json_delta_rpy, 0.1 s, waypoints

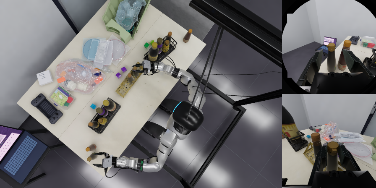R 427 -80 145, 75 66 -5, 66 -75 0, 23. L 257 502 149, 82 56 -5, 57 -82 1, 53. Camera 157 174 1410, 10 -12 -99, -78 -62 0

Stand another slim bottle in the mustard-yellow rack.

{"right": {"position": {"x": -0.7, "y": 9.0, "z": 2.0}, "rotation": {"roll": 0.0, "pitch": 0.2, "yaw": 0.2}, "grip": 0.00}, "left": {"position": {"x": -0.5, "y": 0.4, "z": 0.1}, "rotation": {"roll": 0.0, "pitch": 0.0, "yaw": 0.2}}}
